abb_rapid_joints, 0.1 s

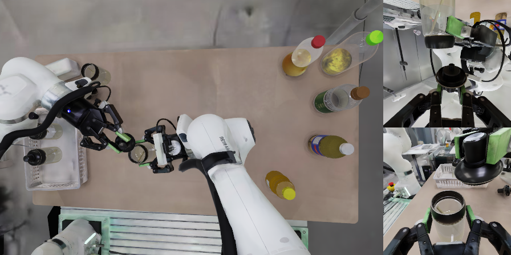R joints 18 8 12 -133 94 114 -138, 379 51 142, -20 95 -24, 98 21 0, 62. L joints 1 15 -13 -110 -66 76 -43, 415 65 246, -60 -79 -13, 79 -61 6, 27. Camera 449 -206 852, 1 14 -99, 0 -99 -14
T_ROB_R: MoveAbsJ [17.8,7.8,11.5,-133.4,93.7,113.5,-138.4], vmax, fine, tool0;
T_ROB_R: g_MoveTo 62.4;
T_ROB_L: MoveAbsJ [0.9,15.5,-12.8,-109.9,-65.6,76.2,-43.0], vmax, fine, tool0;
T_ROB_L: g_MoveTo 27.2;

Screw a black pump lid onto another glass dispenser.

T_ROB_R: g_MoveTo 22.6;
T_ROB_L: MoveAbsJ [1.9,15.6,-13.3,-115.3,-72.0,73.1,-41.3], vmax, fine, tool0;
T_ROB_L: g_MoveTo 0.3;
